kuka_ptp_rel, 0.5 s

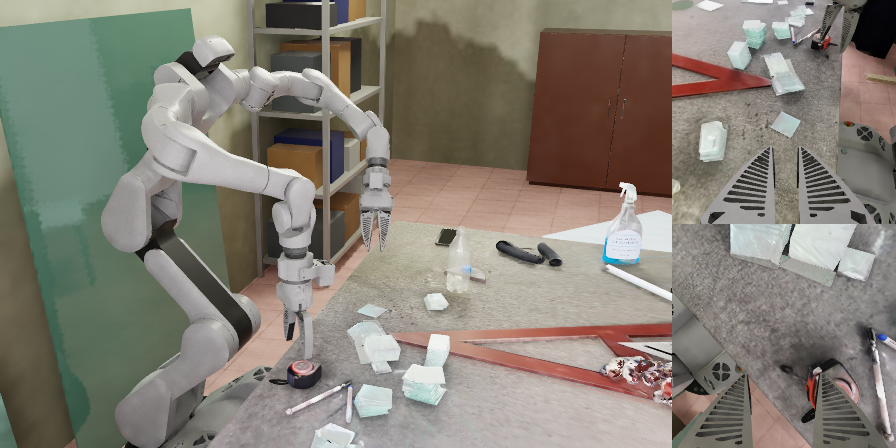R joints 38 -68 -114 -117 83 -68 -5, 374 -285 56, -1 1 -100, 76 -65 -1, 89. L joints -3 88 74 -123 -44 24 -40, 430 167 149, 16 -58 -80, -97 -26 -1, 31. Camera 970 -1670 916, -32 88 -34, 94 34 0

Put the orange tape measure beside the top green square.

R: PTP_REL {A1 8.59, A2 -1.74, A3 -9.15, A4 2.18, A5 -20.82, A6 3.75, A7 21.84}
R: GRIP(89.6)
